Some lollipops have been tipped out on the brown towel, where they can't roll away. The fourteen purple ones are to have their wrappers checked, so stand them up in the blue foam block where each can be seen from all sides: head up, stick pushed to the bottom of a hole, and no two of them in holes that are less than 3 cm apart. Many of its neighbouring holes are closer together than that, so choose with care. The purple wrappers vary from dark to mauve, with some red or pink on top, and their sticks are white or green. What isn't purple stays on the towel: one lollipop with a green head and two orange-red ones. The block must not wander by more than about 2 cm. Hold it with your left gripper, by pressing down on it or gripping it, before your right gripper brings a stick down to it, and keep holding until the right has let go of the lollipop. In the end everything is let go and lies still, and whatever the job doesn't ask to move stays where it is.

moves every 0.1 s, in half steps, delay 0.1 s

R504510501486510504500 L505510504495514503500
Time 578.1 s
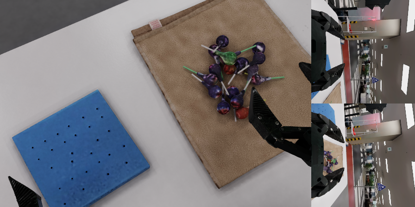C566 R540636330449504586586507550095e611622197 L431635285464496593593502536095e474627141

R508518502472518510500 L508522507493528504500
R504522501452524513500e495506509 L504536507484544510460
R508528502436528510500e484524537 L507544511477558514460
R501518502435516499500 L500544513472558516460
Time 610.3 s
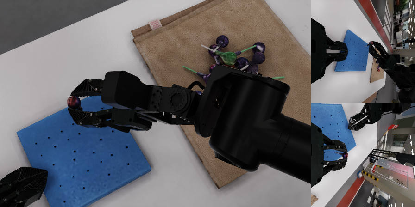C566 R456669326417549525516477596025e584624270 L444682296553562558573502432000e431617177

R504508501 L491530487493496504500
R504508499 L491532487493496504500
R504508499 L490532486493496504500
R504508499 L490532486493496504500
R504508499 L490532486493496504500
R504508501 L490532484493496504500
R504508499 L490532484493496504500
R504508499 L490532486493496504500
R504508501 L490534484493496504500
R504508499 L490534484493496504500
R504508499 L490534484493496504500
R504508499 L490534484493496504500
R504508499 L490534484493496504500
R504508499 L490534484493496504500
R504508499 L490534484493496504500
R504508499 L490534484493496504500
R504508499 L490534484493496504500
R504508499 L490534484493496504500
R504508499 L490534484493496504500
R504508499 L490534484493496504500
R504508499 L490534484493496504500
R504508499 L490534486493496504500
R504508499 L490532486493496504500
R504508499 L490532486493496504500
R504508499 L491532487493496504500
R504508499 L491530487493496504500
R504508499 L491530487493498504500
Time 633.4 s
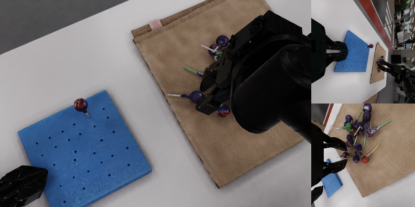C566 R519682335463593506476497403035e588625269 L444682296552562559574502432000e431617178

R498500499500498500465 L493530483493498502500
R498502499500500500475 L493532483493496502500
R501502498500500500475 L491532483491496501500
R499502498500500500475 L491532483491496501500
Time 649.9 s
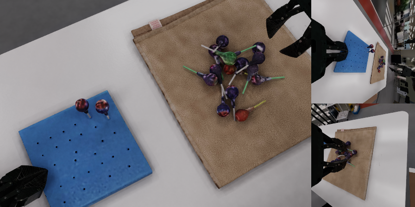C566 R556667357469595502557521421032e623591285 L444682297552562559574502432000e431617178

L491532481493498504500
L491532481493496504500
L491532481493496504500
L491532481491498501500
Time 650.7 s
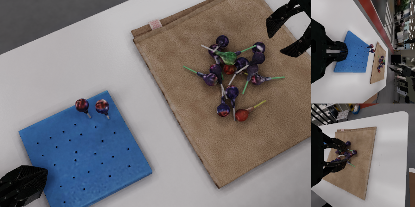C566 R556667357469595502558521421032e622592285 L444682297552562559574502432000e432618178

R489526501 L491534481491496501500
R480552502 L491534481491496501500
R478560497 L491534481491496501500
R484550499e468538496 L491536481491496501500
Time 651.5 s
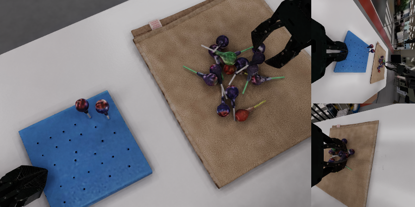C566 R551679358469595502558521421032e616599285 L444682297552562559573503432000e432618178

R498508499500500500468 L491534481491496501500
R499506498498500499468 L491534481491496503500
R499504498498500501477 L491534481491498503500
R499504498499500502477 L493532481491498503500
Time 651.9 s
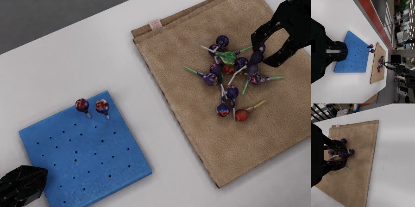C566 R551680358469595502558521421024e615600285 L444682297552562559574503432000e432618178

R499504498500500500477 L493532481491498501500
R502494501 L493532481491498501500
R506484502 L491532481493498502500
R511462505 L491532481493498502500
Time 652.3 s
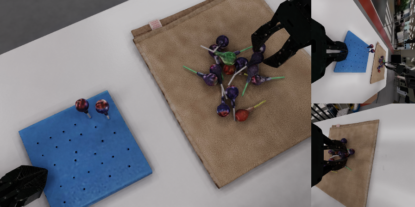C566 R552678358469595502558520421024e616599285 L444682297552562559573503432000e432618178

R512448508e511494497 L491534481491496503500
R513446512e509496497 L491534481491496503500
R510452509 L493532481491496501500
R507466504 L493532481493498502500
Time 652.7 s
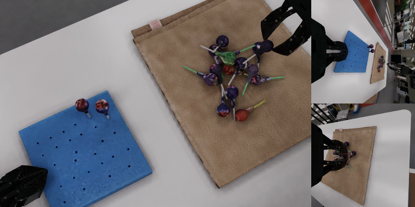C566 R555668360469595502558520421024e618597285 L444682297552562559574502432000e432618178

R505476504 L493532481493498502500
R500490500 L493532481491498501500
L491534481491496503500
L491534481491496503500
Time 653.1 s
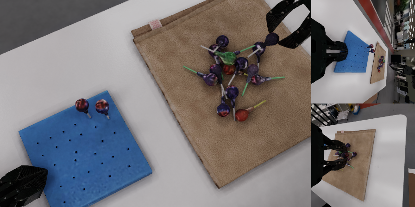C566 R555665361469595502558521421024e619596285 L444682297552562559574502432000e432618178

L493532481491498501500
L493532481493498502500
L493532483493498502500
L493532481491496503500
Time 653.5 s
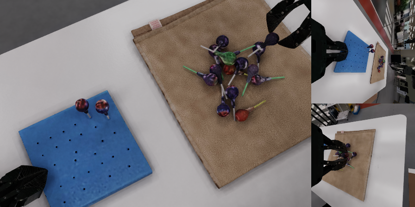C566 R555665361469595502558521421024e619596285 L444682297552562559573503432000e432618178

L491532481491496503500
L493532481493498502500
L493532481493498502500
L491534481493498502500
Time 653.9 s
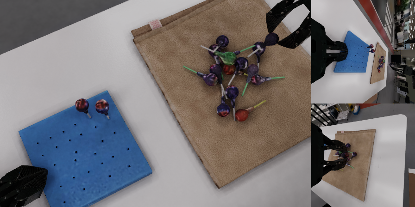C566 R555665360469595502558521421024e619596285 L444682297552562559574503432000e432618178

L491534481491498501500
L491534481491496503500
L491534481491496503500
L493532481491498503500
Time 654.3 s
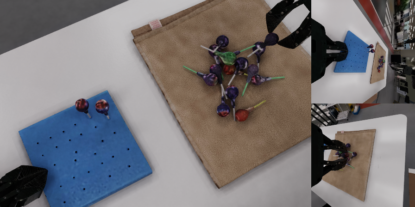C566 R555665360469595502558521421024e619596285 L444682297552562559574502432000e432618178

L493532481493498502500
L493532481493498502500
R480482492505498497490 L491534481491496503500
R457464483509494497490 L491534481491496503500
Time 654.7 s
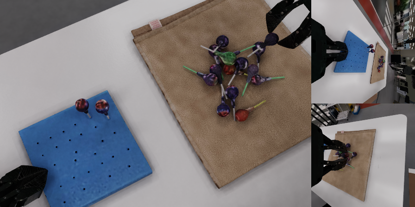C566 R554664360469595503558521421024e619596285 L444682297552562559574502432000e432618178

R422446468528476490490 L493534481493498502500
R403440462544462480490 L493532481493498502500
R380440448551452482490 L491534481491496503500
R378446448552450487490 L491534481491496503500
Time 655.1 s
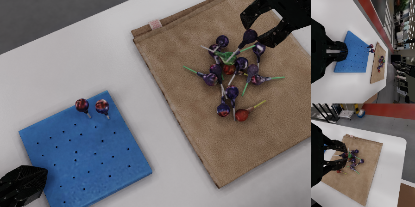C566 R536652354478594525577533444024e618596285 L444682297552562559574503432000e432618178

R374454447552444489490 L493532481491498501500
R374458447551442491490e472502516 L493532481491498501500
R374464447552442493490e471502514 L493532481493498502500
R374470447552440495490 L493532481493498504500
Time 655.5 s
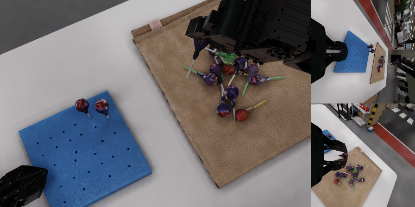C566 R510642345469581550592539495024e612598287 L444682297552562559574502432000e432618178

R373484442547440496490 L493534481491498503500
R374490447547440496490 L491534481491496501500
R375502445547444496490 L491532481491496501500
R377512450545448495490e441528501 L493532481491498501500
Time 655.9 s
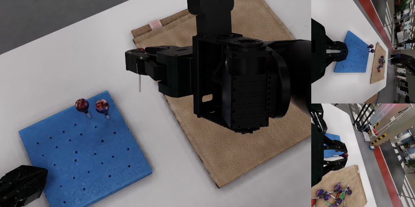C566 R483638334447561559584528547024e603601289 L444682297552562559574502432000e432618178

R378530448542452494490e432534496 L493534481493498504500
R382538453539460495490 L491534481493498504500
R391562454529470494490 L491534481493498504500
R397576460523478494490 L493534481491496501500
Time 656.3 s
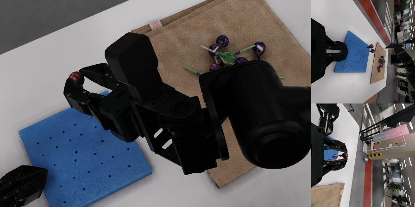C566 R457645323430545555565508575024e589607288 L444682297552562559573503432000e432618178

R426584475511488497490 L491534481491496501500
R452586485 L491534481491496501500
R480570498e470530470 L493534481491496501500
R492550498e484524476 L493534481491496501500
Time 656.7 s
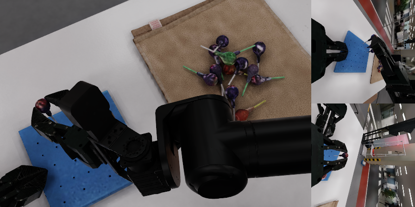C566 R444659319427543554561503579024e577612284 L444682297552562559574502432000e432618178

R503526505 L491534481491498503500
R503510505 L493532481491498503500
R501500504 L493532481493496502500
L493532481493496502500
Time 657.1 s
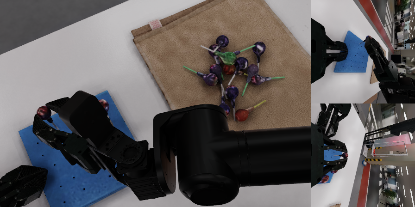C566 R445662319428544554561504579024e576614282 L444682297552562559574502432000e432618178

L493532481491498501500
L493532481491498503500
L493532481491498503500
L493532481493498504500
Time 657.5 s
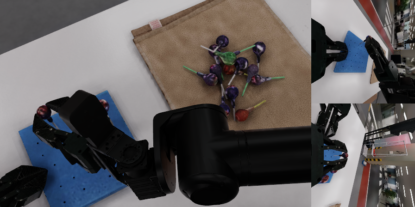C566 R444662319428543554561504579024e576614282 L444682297552562559574502432000e432618178

L493532481493498504500
L493532481493498502500
L493532481493498502500
L493534481491498501500
L491534481491496503500
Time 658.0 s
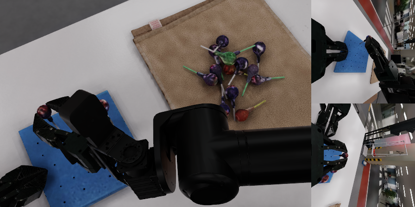C566 R445662320428543554561504579024e576614282 L444682297552562559573503432000e432618178

L491534481491496503500
L493532481493498502500
L493532481493498502500
L493534481491498503500
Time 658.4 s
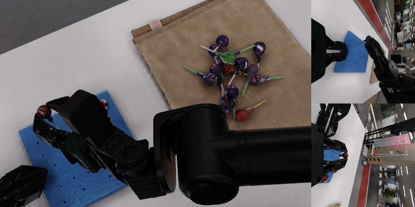C566 R445662320428543554561504579024e576614282 L444682297552562559573503432000e432618178

L491534481491496503500
L491534481491496501500
L493532481493498502500
L493532481493498502500
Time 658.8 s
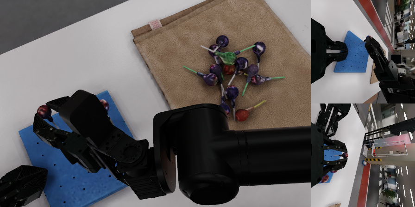C566 R445662320428543554561504579024e576614282 L444682297552562559574503432000e432618178

R504508499 L493532481491496503500
R509514499 L493534481491496503500
R513516498 L493532481493498502500
R513514498 L493532481493498502500
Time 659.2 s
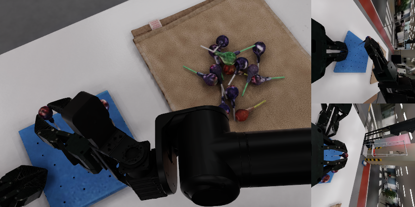C566 R446664319428543554561504579024e576615281 L444682297552562559574503432000e432618178

R507510498 L493534481491498501500
R501508498 L493534481491498501500
R500508500 L491534481491498501500
R501508498 L493532481491496503500
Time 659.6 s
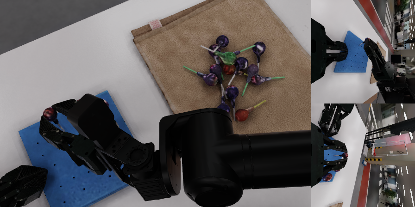C566 R447666320428543554561504579024e577615281 L444682297552562559573502432000e432618178

R499506498 L493532481493496504500
R498506499 L493532481493498502500
R498506499 L493532481493498502500
R498504499 L493532481491498501500
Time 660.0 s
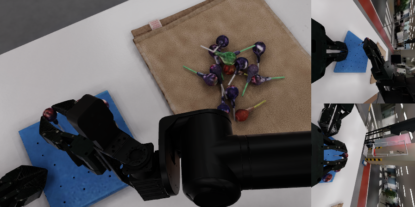C566 R446666320428543554561504579024e576615281 L444682297552562559574503432000e432618178

R498504501 L493534481491498501500
R497504503 L491534481491498501500
L493534481491496503500
L493532481491496503500
